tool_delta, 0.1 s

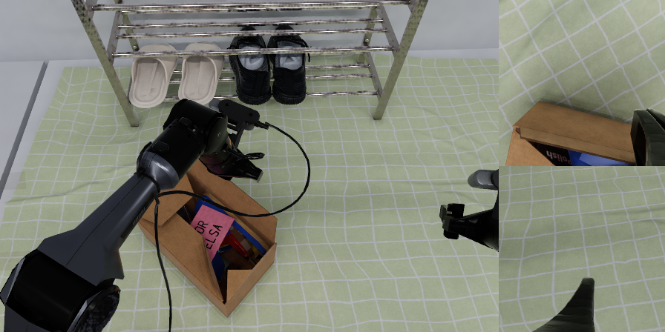R 366 567 272, 7 76 65, 100 -1 -10, 80. L -35 613 384, 15 95 26, 88 0 -48, 0. Camera 777, 0 84 54, 100 0 0

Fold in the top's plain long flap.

R500500500500500500499 L466490488500494497500
